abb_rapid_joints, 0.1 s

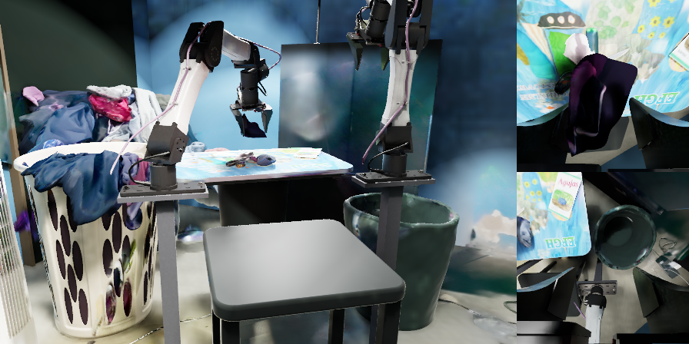R joints -12 84 111 -88 -5 -9, 269 -357 324, 49 -1 -87, -3 -100 0, 87. L joints -39 125 114 -64 -5 -41, 351 15 110, 25 -9 -96, 4 -99 10, 74. Camera -937 274 286, 95 -20 -24, -21 -98 0
T_ROB_R: MoveAbsJ [-11.9,84.3,111.3,-88.1,-5.1,-9.1], vmax, fine, tool0;
T_ROB_R: g_MoveTo 87.0;
T_ROB_L: MoveAbsJ [-39.1,124.8,113.6,-64.1,-5.0,-41.2], vmax, fine, tool0;
T_ROB_L: g_MoveTo 74.3;

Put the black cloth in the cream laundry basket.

T_ROB_L: MoveAbsJ [-39.0,122.7,113.8,-63.8,-5.2,-41.1], vmax, fine, tool0;
T_ROB_L: g_MoveTo 33.5;
